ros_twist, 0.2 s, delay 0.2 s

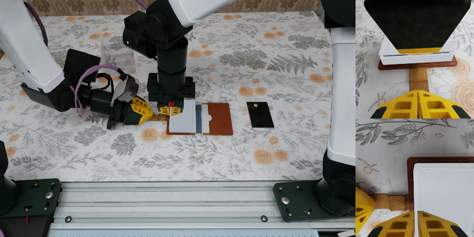R 211 -5 31, 1 6 -100, -3 -100 -6, 3. L 216 53 13, -3 -93 -37, -100 5 -3, 0. Camera -161 -33 457, 63 2 -77, 0 -100 -2

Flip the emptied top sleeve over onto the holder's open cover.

right_twist: {linear: {x: 0.000, y: -0.001, z: -0.003}, angular: {x: -0.04, y: 0.00, z: -0.01}}
right_gripper: {position: 0.001}
left_twist: {linear: {x: 0.000, y: 0.003, z: 0.000}, angular: {x: 0.00, y: 0.00, z: 0.00}}
left_gripper: {position: 0.000}
